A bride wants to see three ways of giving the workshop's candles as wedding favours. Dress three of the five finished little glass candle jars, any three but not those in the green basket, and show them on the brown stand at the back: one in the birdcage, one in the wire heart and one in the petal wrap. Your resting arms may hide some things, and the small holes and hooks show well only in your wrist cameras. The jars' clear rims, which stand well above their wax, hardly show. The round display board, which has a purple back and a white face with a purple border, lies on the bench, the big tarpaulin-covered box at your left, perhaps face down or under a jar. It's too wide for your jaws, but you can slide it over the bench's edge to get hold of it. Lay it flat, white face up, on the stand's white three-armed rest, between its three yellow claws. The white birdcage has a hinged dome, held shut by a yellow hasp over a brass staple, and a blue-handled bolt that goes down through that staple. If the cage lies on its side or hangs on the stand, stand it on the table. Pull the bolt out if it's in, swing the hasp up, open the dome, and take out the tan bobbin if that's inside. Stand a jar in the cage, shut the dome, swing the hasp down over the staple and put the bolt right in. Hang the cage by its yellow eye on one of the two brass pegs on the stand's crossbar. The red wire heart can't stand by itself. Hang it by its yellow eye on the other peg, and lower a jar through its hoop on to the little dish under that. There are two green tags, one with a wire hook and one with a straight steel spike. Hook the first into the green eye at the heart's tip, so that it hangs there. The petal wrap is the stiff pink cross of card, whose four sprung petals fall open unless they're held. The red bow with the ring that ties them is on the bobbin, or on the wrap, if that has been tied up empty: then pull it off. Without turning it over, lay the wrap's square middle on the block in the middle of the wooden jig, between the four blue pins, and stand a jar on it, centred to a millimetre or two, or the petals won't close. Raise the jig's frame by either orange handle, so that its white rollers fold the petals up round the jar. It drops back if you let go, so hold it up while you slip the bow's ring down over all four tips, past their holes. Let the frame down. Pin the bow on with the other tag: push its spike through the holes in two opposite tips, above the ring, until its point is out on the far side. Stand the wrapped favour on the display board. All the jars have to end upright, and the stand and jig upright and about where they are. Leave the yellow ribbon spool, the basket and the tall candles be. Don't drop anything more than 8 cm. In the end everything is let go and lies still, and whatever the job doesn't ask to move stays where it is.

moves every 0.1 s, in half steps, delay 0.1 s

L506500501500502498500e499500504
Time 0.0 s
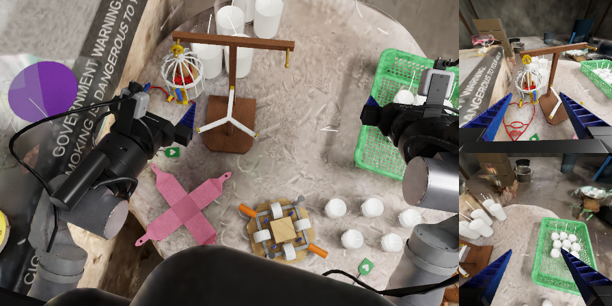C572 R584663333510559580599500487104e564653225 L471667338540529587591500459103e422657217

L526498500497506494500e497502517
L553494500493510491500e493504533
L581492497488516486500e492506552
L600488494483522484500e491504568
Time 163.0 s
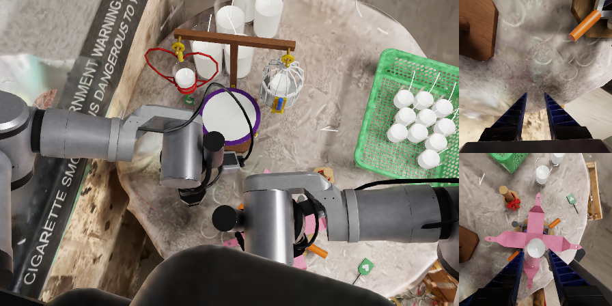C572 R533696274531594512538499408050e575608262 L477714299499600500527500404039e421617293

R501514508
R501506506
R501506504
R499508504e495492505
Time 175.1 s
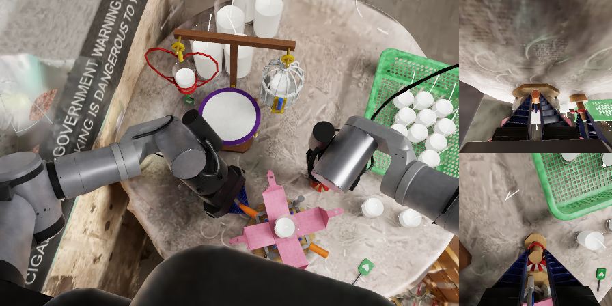C572 R560714308516597520578499438034e586609255 L510719288543587475550500587016e422639278

R497444505 L500482500
R491436497500506502490 L500484500
R486430490500514500490 L500486500
R484426488502516500490e513478494 L500486500
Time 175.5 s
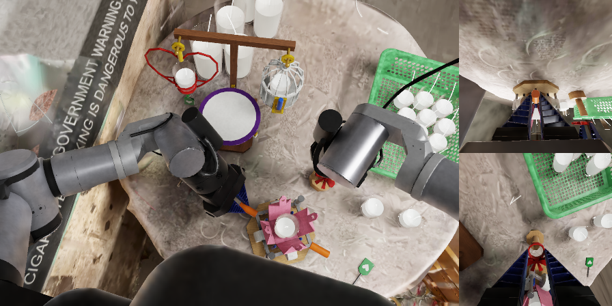C572 R559702307517597519576499435034e589603254 L510717288543587475550500587016e421638279

R487450492502510502490e509490494 L500490500
R486456490500510502490 L500480500
R487448484500514500490 L500466500
R484436490502514500490 L500458500
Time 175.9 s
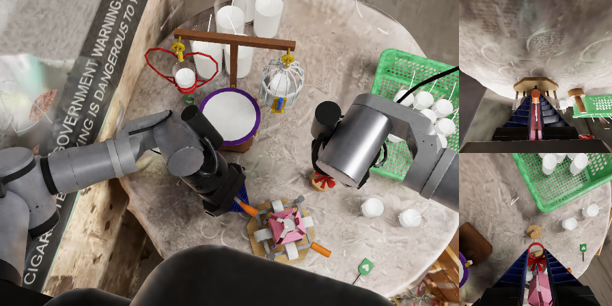C572 R557691304519597517569499427034e590599254 L510713288543587475549500587016e420637279

R486438488500514500490 L502458500
R479438481500516500490 L502474500
R474436474502518500490 L500490500
R471440472502516502490e500484500
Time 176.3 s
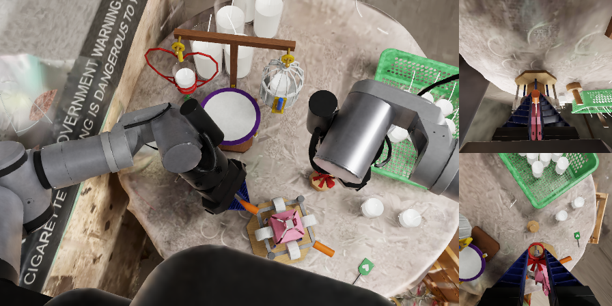C572 R554678300521597514558499419034e590593254 L510707288543587475550500587016e418635281

R466456463502516502490e496492503
R458474452500518502490
R463484459500512500490
R464498461500512500490
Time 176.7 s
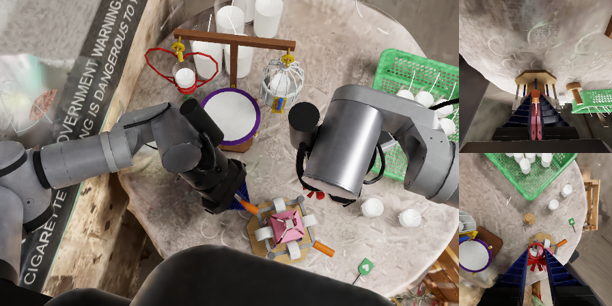C572 R547671292523597512547500412034e589591255 L510707288543587475550500587016e418635281

R458510452500516500490
R455514446500514500490e476496518
R470512462500508500490e482488513
R480516475500506500490
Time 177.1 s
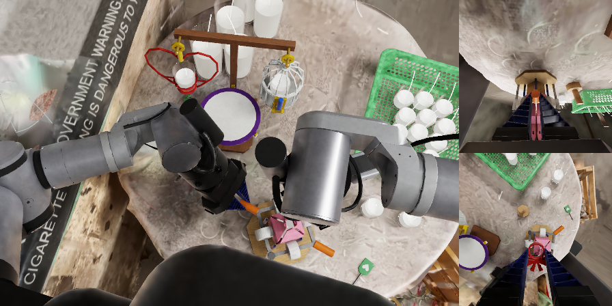C572 R539672283524597509536500407034e586592258 L510707288543587475550500587016e418635281

R482522476500508500490
R482522476498506500490
R487518482498506500490
R490514485e489492508
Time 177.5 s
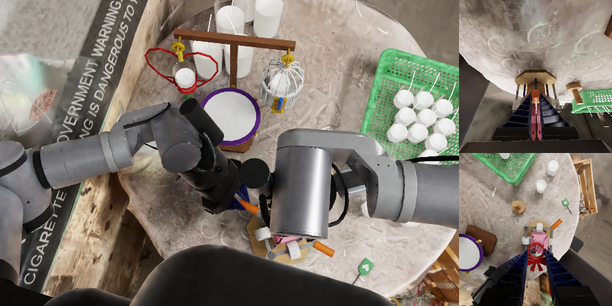C572 R535676279524597508531500405034e583593260 L510707288543587475550500587016e418635281

R492512487500504500490e489488508
R493508491
R493510491500502500490
R493510491
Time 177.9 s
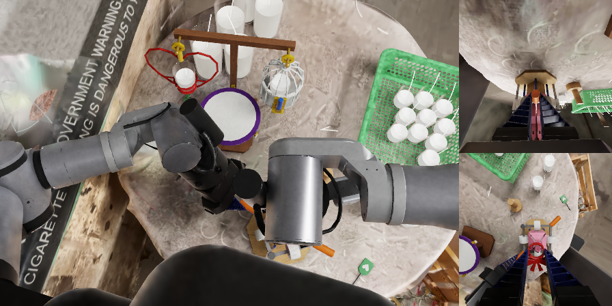C572 R534678277525597507528500404034e581592261 L510707288543587475550500587016e418635281

R493510491500502500490
R495506493
R497504494
Re496492503
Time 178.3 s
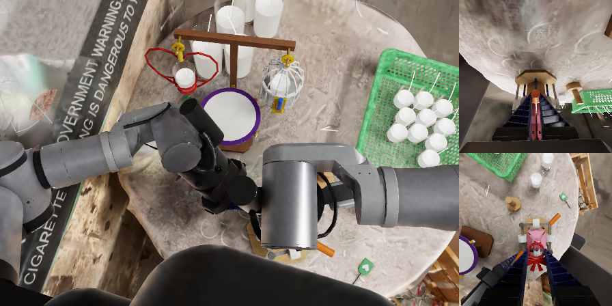C572 R533680276525597507527500404034e580593262 L510707288543587475550500587016e418635281

Re496490503
hold
hold
hold
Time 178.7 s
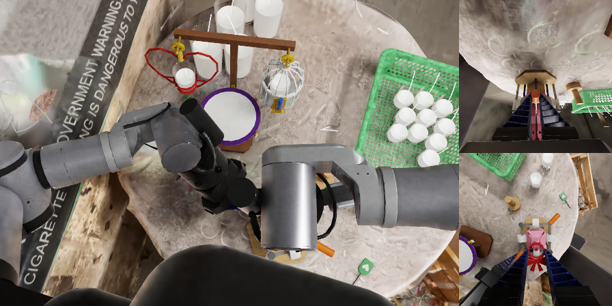C572 R533680275525597507527500404034e580592262 L510707288543587475550500587016e418635281

R500512500
R500524500
R502526500
R502520500
R500518500
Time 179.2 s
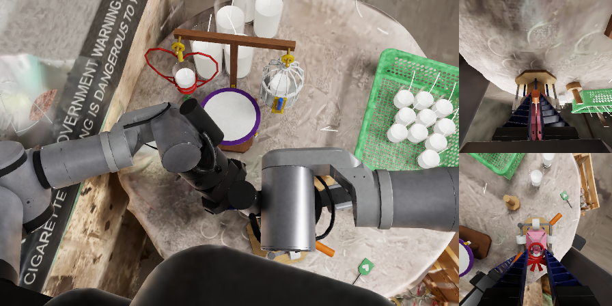C572 R533684275525597507527500404034e580594262 L510707288543587475550500587016e418635281

R500518498
R500518498
R500518500
R500520500
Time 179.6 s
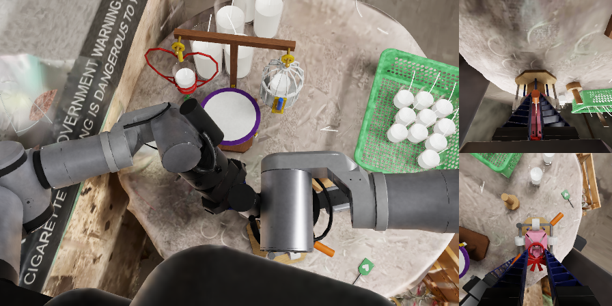C572 R533687275525597507527500404034e580596262 L510707288543587475550500587016e418635281

R500522500
R500520498
R500512500
R500510500
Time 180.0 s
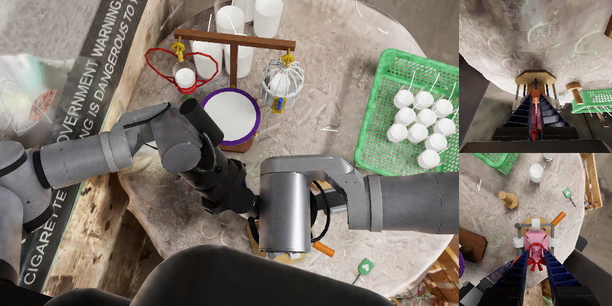C572 R533690275525597507527500404034e579598262 L510707288543587475550500587016e418635281

R500514500
R500516500
R500516500
R500510500
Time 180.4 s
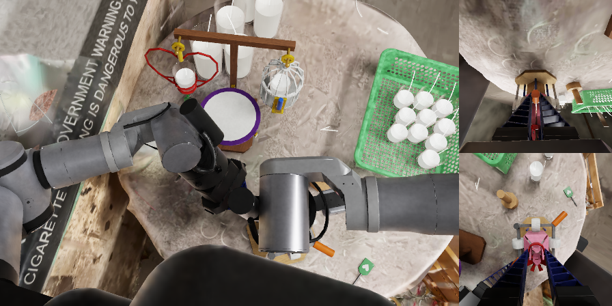C572 R533693275525597507527500404034e579599262 L510707288543587475550500587016e418635281

R500506498
hold
hold
hold
R500502500500500500522 L500530500
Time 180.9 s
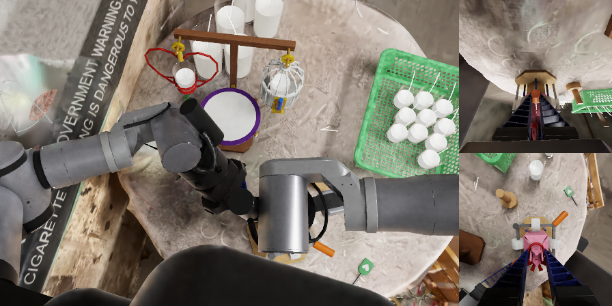C572 R533693275525597507527500404034e579600262 L510707288543587475550500587016e419635281

R500502500500500500522 L500560500
R500502500500500500516 L500574500
L500574500
R496476501 L500544500
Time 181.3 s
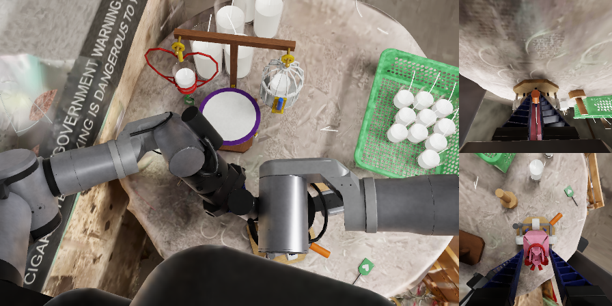C572 R533694275525597507527500404054e579600262 L510718288543587475550500586016e421638279

R494450499 L500514500
R490436504
R490438502
R518476511500494500500
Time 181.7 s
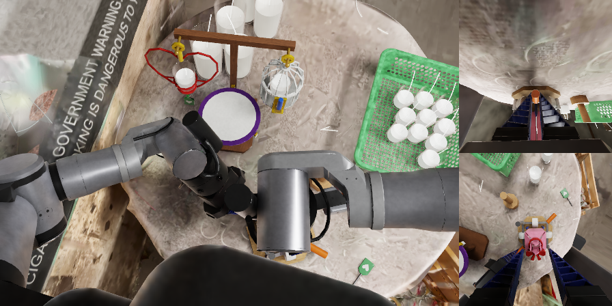C572 R532685275525597506526500404054e579596262 L510722288543587475550500587016e423640278

R548514523500486502500
R560532521498488500500
R559534517498488500500
R559534517500486500500e543518465
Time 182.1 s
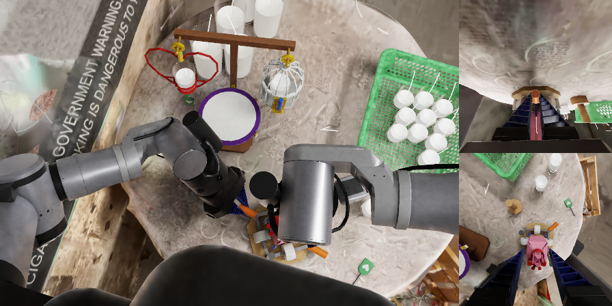C572 R540687279523597509535500406054e586594258 L510722288543587475550500587016e423640278

R561534513500486500500e543518465
R557536503498486502489
R562538498498486502489
R556536495498488500493
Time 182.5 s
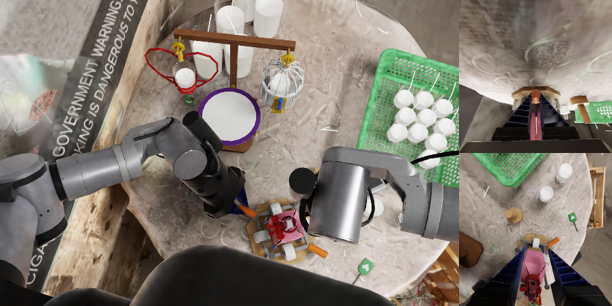C572 R552694281521597511546500411049e594597251 L510722288543587475550500587016e423640278

R552534486498488500500
R553536477498486500500
R549532474498488500500
R541532467498486502500e530512457
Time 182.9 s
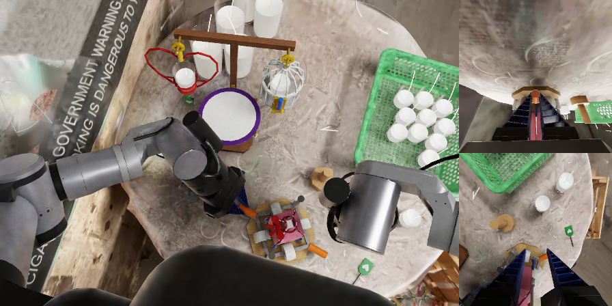C572 R563701279520597512554500416045e600598243 L510722288543587475550500587016e423640278

R544534461498484502500e533512450
R542532457498486502500
R537530454498486500500
R534532448498486500500
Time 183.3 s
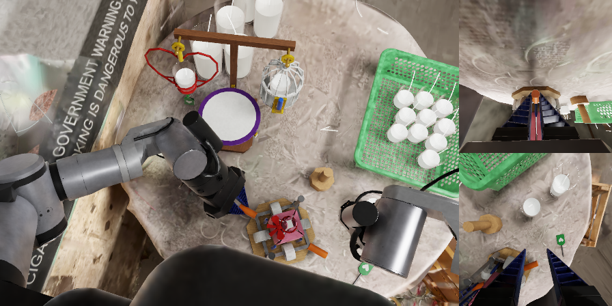C572 R572708272517597514563500422045e606599235 L510722288543587475550500587016e423640278

R532530446498486502500
R522518462498490502500
R517514469498494500500
R514514473500492500500
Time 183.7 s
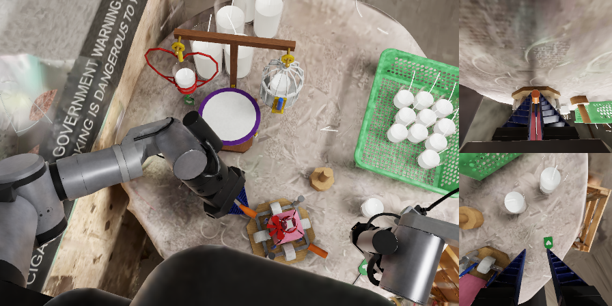C572 R578713263515598515569500428045e610599227 L510722288543587475550500587016e423640278

R516514471498492500500
R510510476
R509508482500496500500e506508477
R506506485e507508479
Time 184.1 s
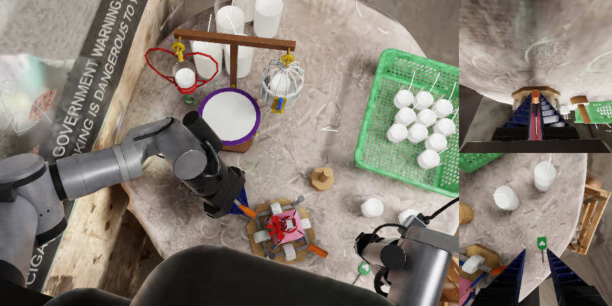C572 R581715259515598515573500431045e611599224 L510722288543587475550500587016e423640278

R506504489500498500500
R507504491500496500500
R506506489
R506506487498496502500
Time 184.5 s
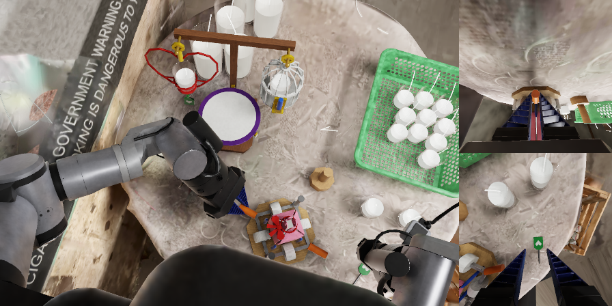C572 R582717257514598516574500433045e612600221 L510722288543587475550500587016e423640278

R505502493
R504500497
hold
hold
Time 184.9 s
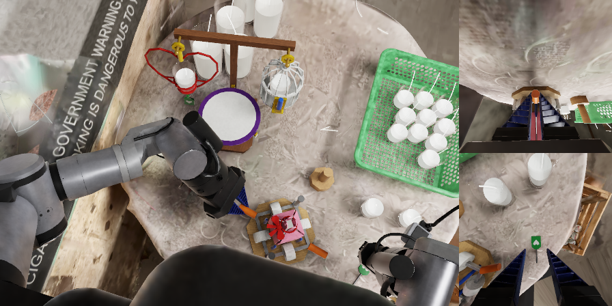C572 R583717255513598515575500434045e612600220 L510722288543587475550500587016e423640278

hold
R502518502
R502532502
R502534500500500498500
R502518500
R502516500
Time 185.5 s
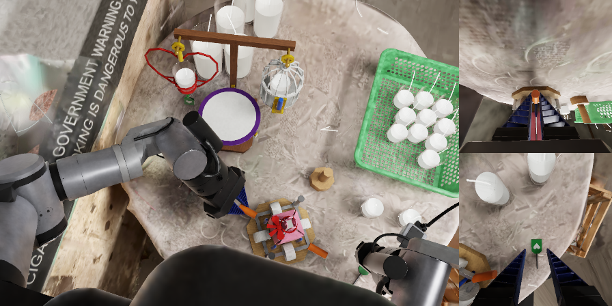C572 R583722256514598515575500434045e611603221 L510722288543587475550500587016e423640278

R504518501
R502518500500498500500e499518492
R502514500e498516490
R502514502
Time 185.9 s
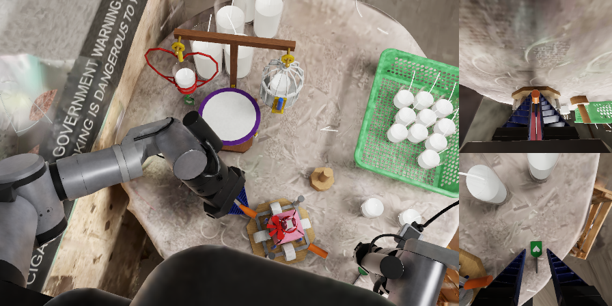C572 R583725256514598515576500435045e610606221 L510722288543587475550500587016e423640278

R501514504
R500512502
R500508502
R500504500500500500470
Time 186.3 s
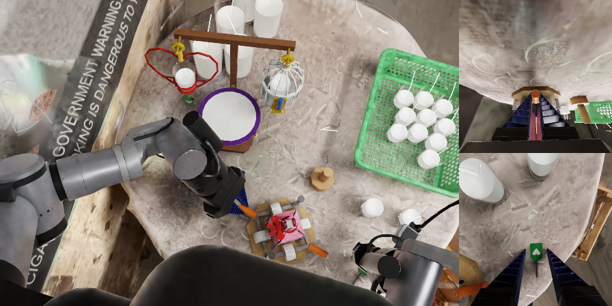C572 R583728256514598516576500435045e610608221 L510722288543587475550500587016e423640278

R500500500500500500470
R500500500500500500481
R500500500500500500491
R500500500500500500491
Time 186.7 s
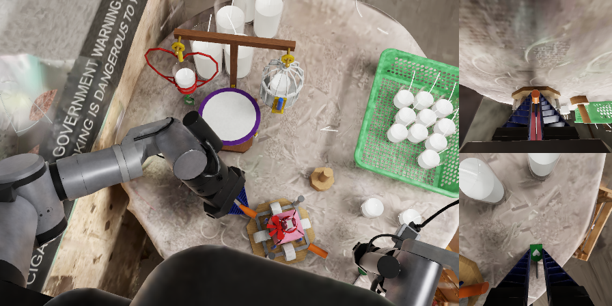C572 R583728256514598516576500435025e610607221 L510722288543587475550500587016e423640278

R500500500500500500491
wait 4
R500470500 L500490500
R500440500 L500478500
R499434506 L500474500
R479446523502508502490 L500474500
R466452540500520500490 L500472500
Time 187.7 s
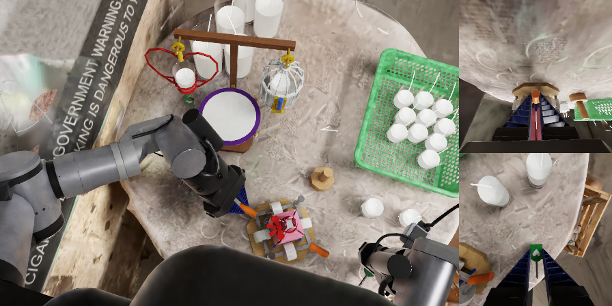C572 R583718256514598515574499433025e612602220 L510718288543587475550500587016e422639278

R464460544502518502490 L500474500
R466460542502518502490 L500474500
R466456542502524500490 L500472500
R466460544504518499490 L500476500
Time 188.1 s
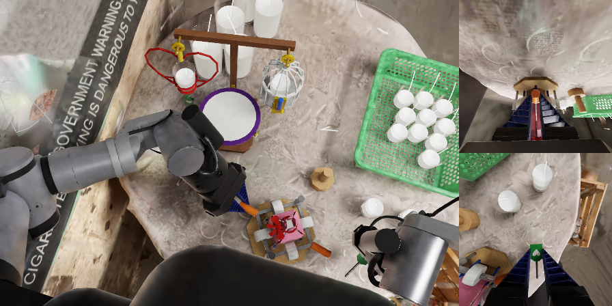C572 R577710263516598512563499422025e610601225 L510713288543587475550500587016e420637280

R468460540502518500490 L500474500
R464456542500522500490e485508531 L500470500
R470460543502518500490e486508527 L500474500
R470462541502520502490 L500488500
